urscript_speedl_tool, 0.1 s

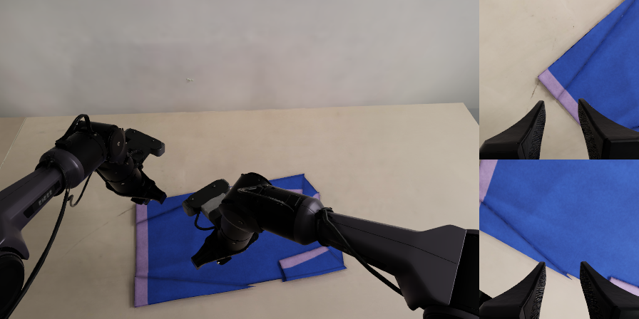R -23 592 233, -15 99 8, 78 6 62, 37. L -220 589 352, -1 99 16, 90 8 -43, 37. Camera 704, 0 80 60, 100 0 0

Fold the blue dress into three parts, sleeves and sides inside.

speedl(in_tool([0.031, -0.138, 0.044, 0.11, 0.09, 0.41]), a=5) # right
rq_move(158) # right
speedl(in_tool([-0.036, -0.001, 0.025, 0.04, -0.09, -0.47]), a=5) # left
rq_move(159) # left
